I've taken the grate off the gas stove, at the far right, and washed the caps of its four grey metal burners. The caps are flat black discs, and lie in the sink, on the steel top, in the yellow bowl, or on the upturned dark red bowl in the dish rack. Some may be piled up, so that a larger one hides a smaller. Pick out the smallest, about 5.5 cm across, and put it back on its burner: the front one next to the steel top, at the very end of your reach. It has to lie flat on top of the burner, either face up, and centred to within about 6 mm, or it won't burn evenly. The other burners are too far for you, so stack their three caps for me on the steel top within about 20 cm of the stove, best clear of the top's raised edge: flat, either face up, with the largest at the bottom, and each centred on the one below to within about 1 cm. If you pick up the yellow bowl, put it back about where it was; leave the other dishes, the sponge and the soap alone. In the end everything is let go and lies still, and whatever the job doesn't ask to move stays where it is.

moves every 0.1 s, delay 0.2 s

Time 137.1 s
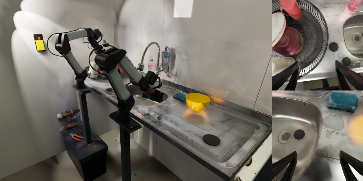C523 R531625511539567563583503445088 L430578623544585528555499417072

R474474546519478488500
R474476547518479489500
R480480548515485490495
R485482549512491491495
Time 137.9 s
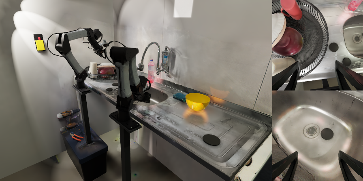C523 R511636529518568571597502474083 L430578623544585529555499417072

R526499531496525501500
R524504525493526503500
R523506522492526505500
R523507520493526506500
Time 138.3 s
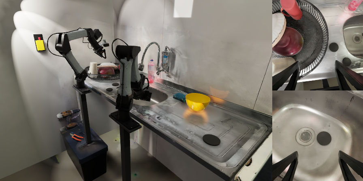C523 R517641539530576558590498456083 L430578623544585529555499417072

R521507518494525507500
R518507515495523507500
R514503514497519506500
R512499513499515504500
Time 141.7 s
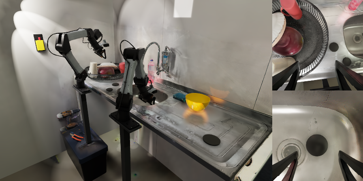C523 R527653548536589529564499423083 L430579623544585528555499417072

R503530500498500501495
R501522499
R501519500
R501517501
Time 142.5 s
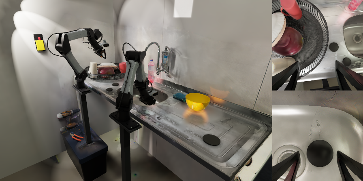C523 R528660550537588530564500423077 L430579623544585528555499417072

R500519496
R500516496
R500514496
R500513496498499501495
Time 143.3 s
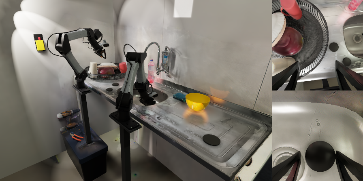C523 R529664550537588529563499423071 L430579623544585528555499417072

R498503500500499501494
R498502500500499501494
R497503499499499501494
R498502498499499501495
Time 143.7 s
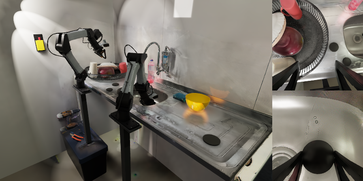C523 R529665550536589528564499423064 L430579623544585528555499417072

R498502498499500501495
R498502498499500501507
R498502498
R498502498
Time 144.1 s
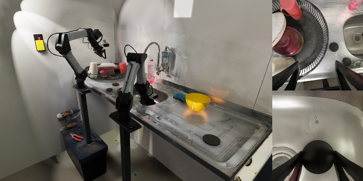C523 R529665550536589529564499423064 L430579623544585528555499417072

R498502498
R498502498
R498502498
R498502498
R499502498
R499502498
R499502498
R499489498
R499475497
R501461497500494500500
R503447499502489498500
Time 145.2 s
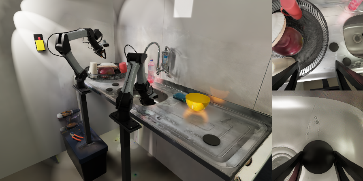C523 R528665549535589528564498423064 L430579623544585528555499417072

R509439503506482496500
R513438505508477495500
R514443503508473495500
R512447500507471494500
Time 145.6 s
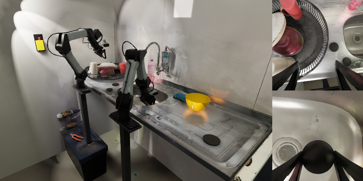C523 R529653547530590531573500432064 L430579623544585528555499417072

R510448498507469494500
R510447496507468495500
R511446491507470495500
R512446487507472495500
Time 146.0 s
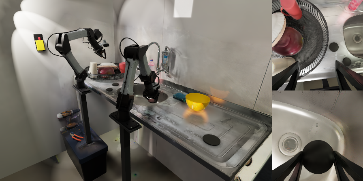C523 R533642544521589540588501452064 L430579623544585528555499417072

R512447483506479496500
R512449481505485496500
R512452478503493496500
R513455474502499496500
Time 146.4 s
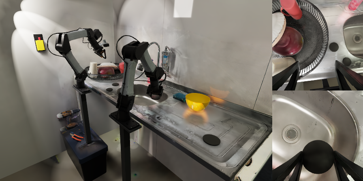C523 R537632535512589544595503468064 L430579623544585528555499417072

R514459470501505497500
R516461467500510497500
R518464466500514497500
R519466464499517496500
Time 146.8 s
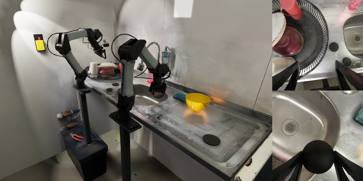C523 R540624524512591540593503464064 L430579623544585528555499417072

R521469463498520496500
R523471461498522496500
R524473460498523496500
R525474459499524496500
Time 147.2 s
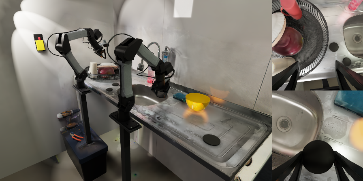C523 R544620512516593533585503448064 L430579623544585528555499417072

R526475460499523495500
R527476460500522494500
R528477461500520494500
R529478461501519493500
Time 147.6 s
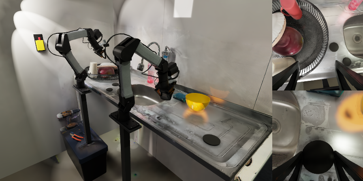C523 R549618498520595524571503429064 L430579623544585528555499417072

R530478462501518492500
R530480462501517492500
R530482462501516491500
R531484461500516491500
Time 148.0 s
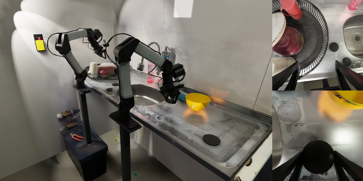C523 R556617485523596519555503417064 L430579623544585528555499417072

R530487461500516491500
R532488461500515491500
R533489460500516490500
R534489460500516489500
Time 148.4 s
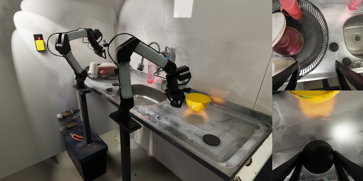C523 R561618472525596514540503408064 L430579623544585528555499417072

R533489459500516488500
R533489458499517488500
R533489457499518487500
R533490457498519487500
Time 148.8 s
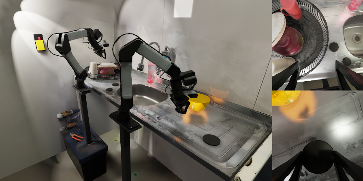C523 R566620459528595510523503403064 L430579623544585528555499417072

R533490455497519487500
R532490454497520487500
R532490452496521487500
R532489451496521487500
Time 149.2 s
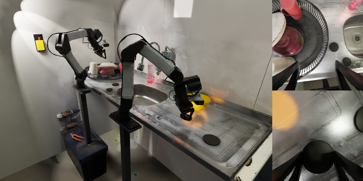C523 R570624447532595504505503400064 L430579623544585528555499417072

R531489453495520487500
R529487456495518487500
R526486462495516487500
R523483472495511488500
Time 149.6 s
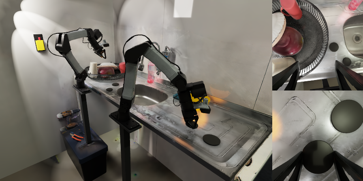C523 R574627434534594497485502401064 L430579623544585528555499417072

R522482475494510489500
R521482477494509490500
R521483476495509490500
R519483476495508490500
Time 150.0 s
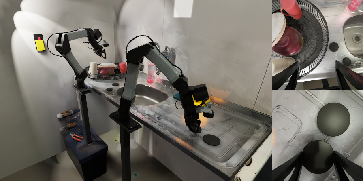C523 R576628429536593493477502403064 L430579623544585528555499417072

R518483478495508490500
R518482479494507490500
R519482480494507490500
R519482479494507491500
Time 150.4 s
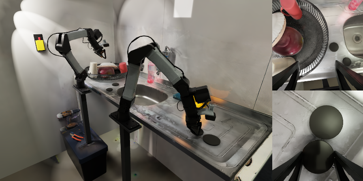C523 R577629425536593491471502404064 L430579623544585528555499417072

R518481481494506491500
R517481484495504491500
R515480486495503491500
R515480487495503491500
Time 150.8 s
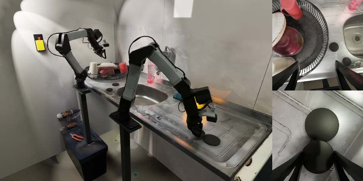C523 R578629423536593489468501405064 L430579623544585528555499417072

R515481488495503491500
R515481489495503491500
R514482490495502492500
R511484492496502494500
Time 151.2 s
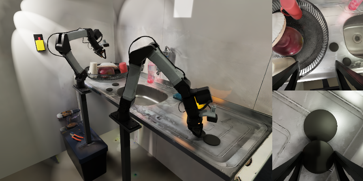C523 R579629422538592488467501406064 L430579623544585528555499417072

R507487494497501495500
R503490497498501497500
R500493499
R499497501
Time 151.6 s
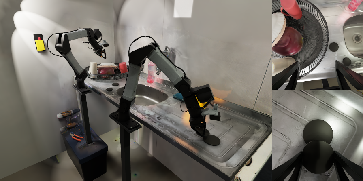C523 R582626420542589484465499406064 L430579623544585528555499417072

R498501502
R498503502
R498503502
R498503502
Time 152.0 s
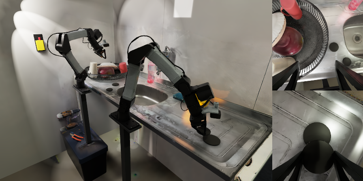C523 R582624420543589483465499406064 L430579623544585528555499417072

R498503502
R498503501
R498503501
R498502501
R498502501
R498503501
R498502501
R498502501
R498502501
R498502501
R499502501
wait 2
R508501498
R515502495
R523505493
R526508492
R522509493
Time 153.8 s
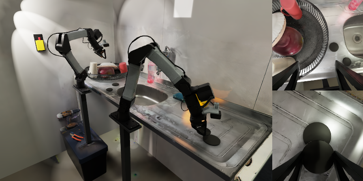C523 R584625419543589483465499406064 L430579623544585528555499417072

R517510495
R515509496
R513509496
R513509496
